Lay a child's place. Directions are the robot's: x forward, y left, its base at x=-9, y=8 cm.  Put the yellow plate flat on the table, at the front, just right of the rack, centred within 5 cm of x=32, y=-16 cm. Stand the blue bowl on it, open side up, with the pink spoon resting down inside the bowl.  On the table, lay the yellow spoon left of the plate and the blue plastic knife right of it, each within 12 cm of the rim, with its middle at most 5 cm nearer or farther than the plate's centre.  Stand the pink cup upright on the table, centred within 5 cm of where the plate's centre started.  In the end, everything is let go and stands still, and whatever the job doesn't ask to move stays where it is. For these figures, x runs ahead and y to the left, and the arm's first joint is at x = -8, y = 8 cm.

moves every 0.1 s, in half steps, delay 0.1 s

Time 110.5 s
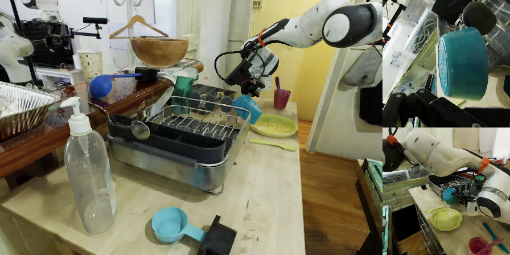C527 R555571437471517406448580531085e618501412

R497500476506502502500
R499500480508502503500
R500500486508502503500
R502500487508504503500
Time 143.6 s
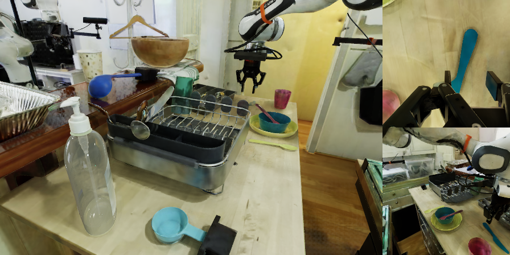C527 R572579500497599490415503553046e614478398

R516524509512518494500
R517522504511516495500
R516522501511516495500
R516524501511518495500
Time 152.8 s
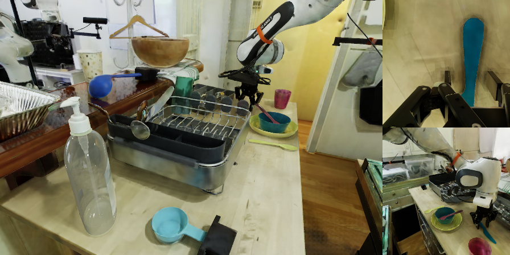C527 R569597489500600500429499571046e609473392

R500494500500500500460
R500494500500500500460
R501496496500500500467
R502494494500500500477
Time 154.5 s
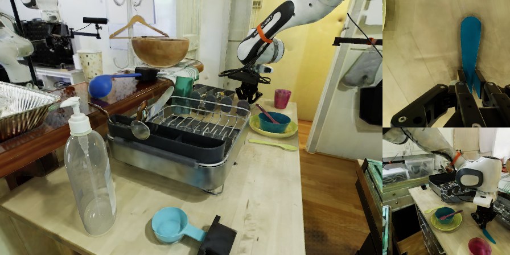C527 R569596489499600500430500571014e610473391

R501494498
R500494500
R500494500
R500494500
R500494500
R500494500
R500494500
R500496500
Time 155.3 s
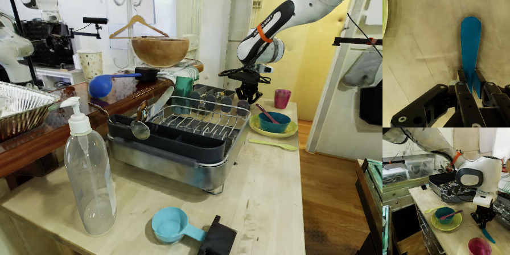C527 R569596488500600500430500571014e610473391

hold
hold
R503482500
R503464500
R511444495501486498490
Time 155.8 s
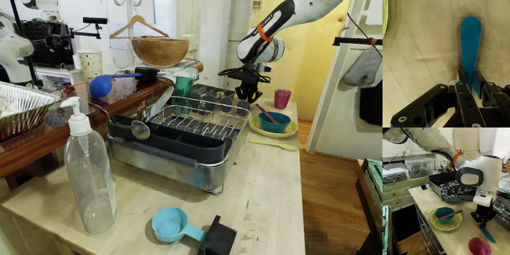C527 R569594488499600500429500571014e610472391

R520432492501474498490
R529446486501460498490
R537466479500450500490
R543488477500446500490
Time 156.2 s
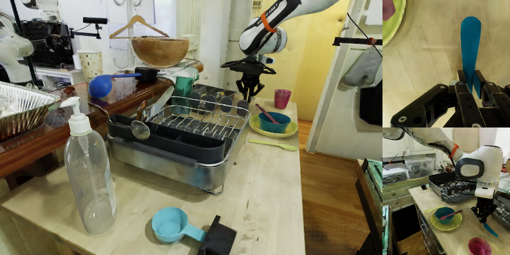C527 R570586488500600500421500562014e613468389

R544500475500444500490
R540506477502442501490
R537506479502442504490
R533504481502440504490
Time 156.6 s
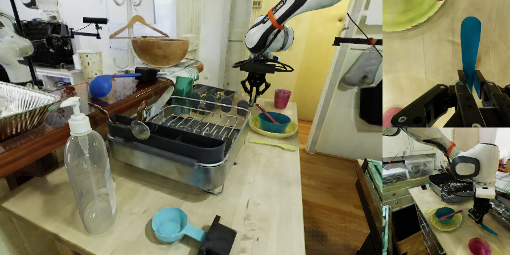C527 R575585484501600499408502539014e616464387

R533502481502440504490
R533500484505440503490
R533500484505442503490
R533502484505442503490
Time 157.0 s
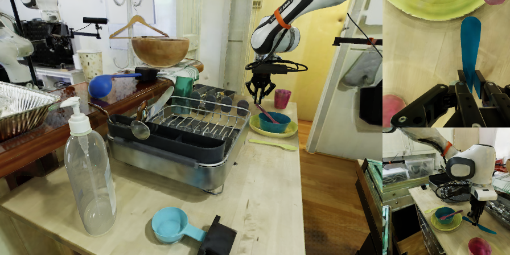C527 R580585481501600498401501511014e620462386

R534502482505442503490
R533502484505442503490
R533502484505442503490
R533500484505440503490
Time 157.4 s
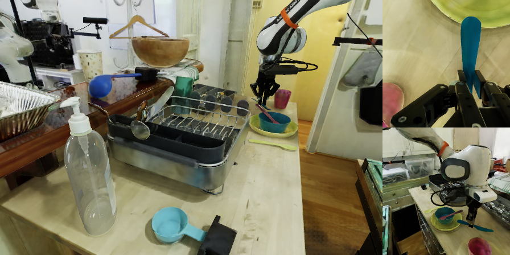C527 R584585478501600498402501483014e623459385

R533500484505440503490
R533500484505442503490
R535500485505442503490
R534500487505442503490
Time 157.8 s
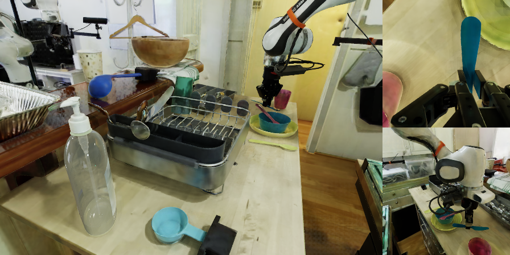C527 R589586475502600498410500456014e626457383

R534500487505442503490
R534500487505442503490
R534500487505440503490
R534500487507440505490
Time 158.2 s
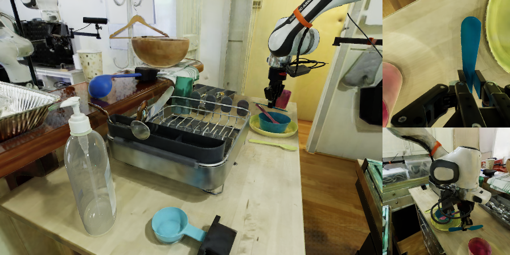C527 R594586473502600497426500432014e629455382

R534500487507442505490
R531504487507444505490
R530506489505446503490
R521518495505462503490
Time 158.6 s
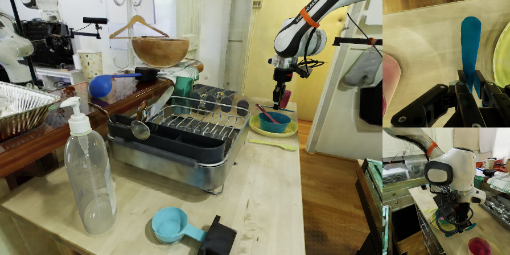C527 R598587470502600497448499415014e632454380

R513526502507476505490
R505530506507486505490
R503530509507492505490
R501530513505494503490
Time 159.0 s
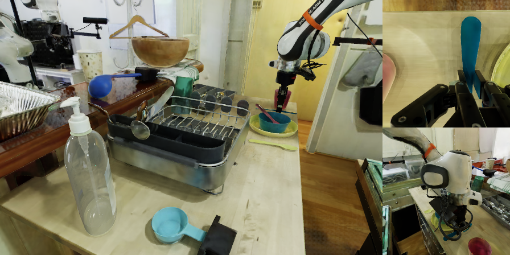C527 R600589468501600497458498409014e633453380

R499530516505496503490
R499532519505496503490
R499534519506498502490
R499530519505498503490
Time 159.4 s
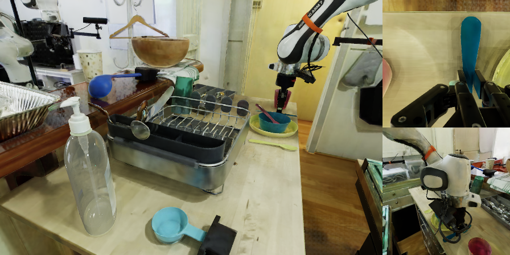C527 R600592467501600497459498409014e632454381

R499524519505498503490
R499518519505498503490
R498514520507498505490
R498512520507498505490
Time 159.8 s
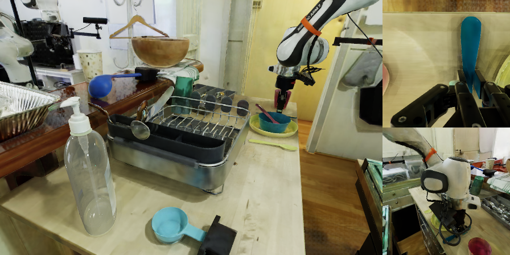C527 R601594467501600497459498409014e632455382

R500512514
R499510512
R498508510
R498508510
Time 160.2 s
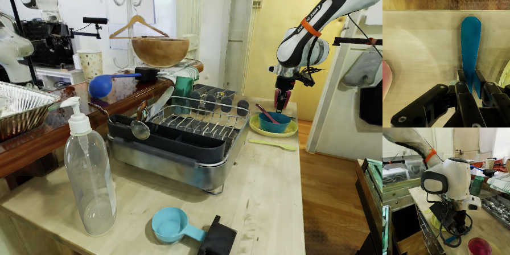C527 R601594468501600499459499409014e632455383

R498508510
R498508510
R500508507
R499506504
hold
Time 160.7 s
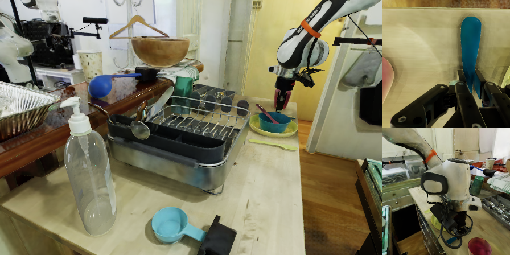C527 R601595469500600500460500408014e632455383

hold
hold
hold
R497498500500500500535
R500498500500500500535
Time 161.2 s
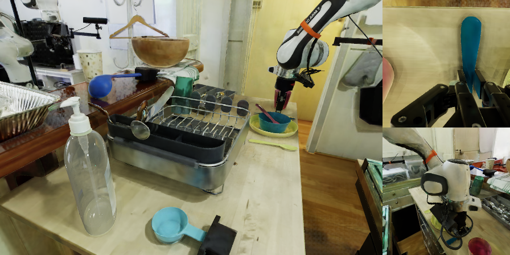C527 R600595469500600500460500408015e632456384

R500482500500500500533
R500468500500500500524
R498430499500500500515
R496394495500500500506
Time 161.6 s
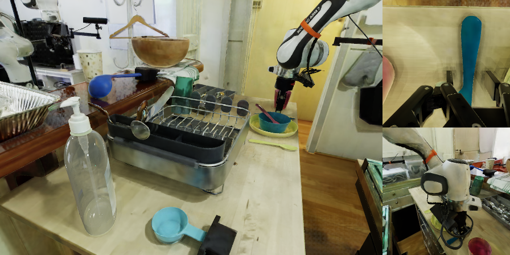C527 R600594470500600501460500408046e632455383

R493364485
R487346476
R482342466
R477344460
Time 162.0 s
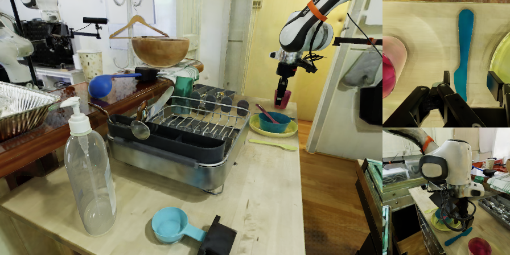C527 R598578470498600501461501408049e635450375

R477354457496502495500
R477362457496504495500
R482380463497504493500
R486396468497504493500
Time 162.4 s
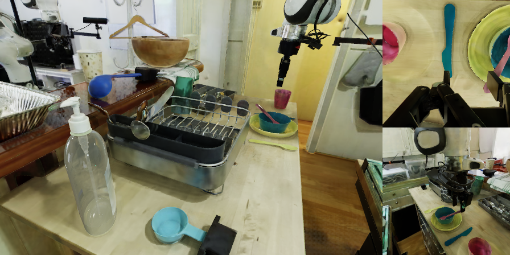C527 R593557466497600501462499407049e639445364

R494422474497504493500
R498440479499504492500
R503462485499504492500
R506476487499506492500
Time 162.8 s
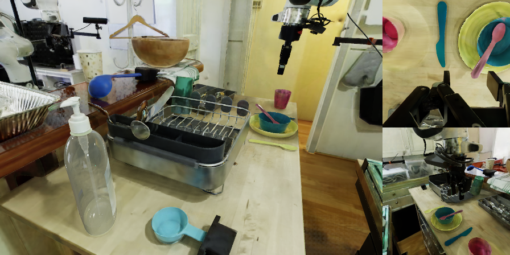C527 R591546463497600501462499407049e641443359

R509486491499506492500
R509488491499504492500
R509488491499504492500
R509488491499504492500
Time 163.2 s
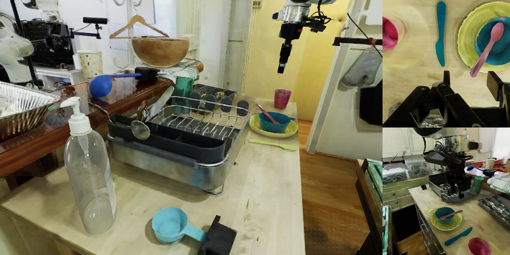C527 R590545463497600500462499408049e641443359

R509488491497504493500
R509488491497504493500
R509488491497504493500
R507488493499504494500
R507488493499504494500
R506488495499504494500
R507488493499504494500
R508488496499504494500
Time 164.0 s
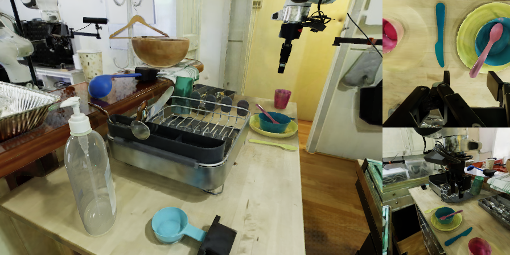C527 R591545462497600500461499408049e641443358

R508490496499502494500
R508490496499502494500
R508490496499502494500
R508490496501502496500
R508490496501502496500
R508490496501502496500
R508490496501502496500
R508490496501502496500
R508490496501502496500
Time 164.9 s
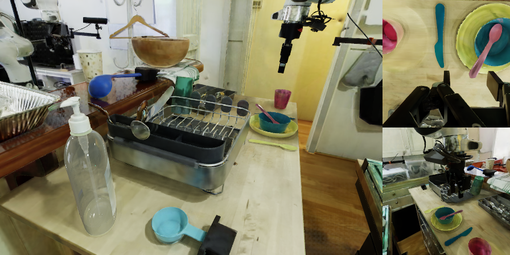C527 R591545462498600500461499408049e641443358

R505492496
R505494496
R501496498
R503500500
